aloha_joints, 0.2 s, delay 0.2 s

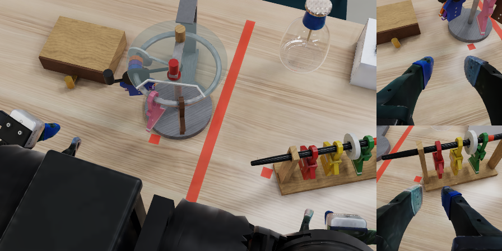R joints -50 39 -6 104 28 -5 18, 191 -196 140, 88 21 -42, 23 -97 0, 19. L joints 29 -66 43 102 -53 21 -36, 196 203 138, 87 -25 -42, -28 -96 -1, 36. Camera -49 -77 800, 43 14 -89, 31 -95 0
[0.509, -1.143, 0.759, 1.787, -0.932, 0.371, -0.625, 0.40, -0.881, 0.677, -0.103, 1.815, 0.487, -0.079, 0.321, 0.21]

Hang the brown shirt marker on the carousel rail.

done
